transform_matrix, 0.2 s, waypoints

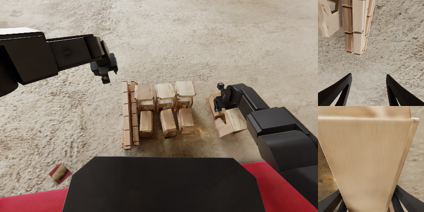R 578 -316 90, -1 -1 -100, 20 -98 1, 60. L 673 256 253, 17 0 -99, -28 96 -5, 55. Base. Camera 217 23 762, 49 0 -87, 1 -100 1
right matrix: 0.979 0.205 -0.009 0.578 0.205 -0.979 -0.011 -0.316 -0.011 0.009 -1.000 0.090; gripper: 0.060
left matrix: -0.945 -0.280 0.170 0.673 -0.284 0.959 0.003 0.256 -0.163 -0.045 -0.986 0.253; gripper: 0.055
base: 0.000 0.000 0.000

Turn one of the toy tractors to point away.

right matrix: 0.978 0.206 -0.009 0.578 0.206 -0.978 -0.011 -0.317 -0.011 0.009 -1.000 0.086; gripper: 0.019
left matrix: -0.945 -0.280 0.169 0.672 -0.283 0.959 0.009 0.255 -0.165 -0.040 -0.986 0.252
base: 0.000 0.000 -0.001
